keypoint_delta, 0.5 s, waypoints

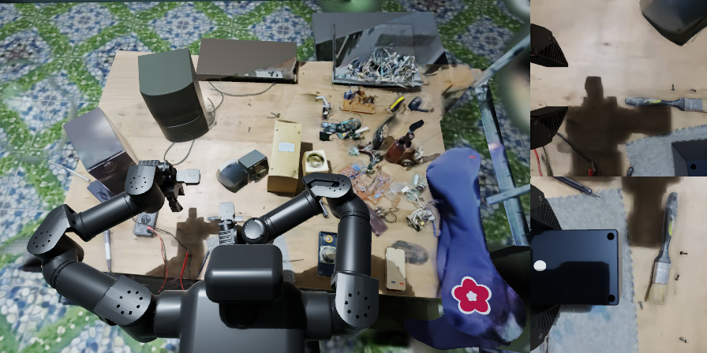R -103 1170 227, 0 100 0, 99 0 14, 80. L -322 1107 402, 0 100 0, 1 0 -100, 48. Camera 1244, 0 91 41, 100 1 0

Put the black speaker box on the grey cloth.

R499520499540500504459500493 L500500500
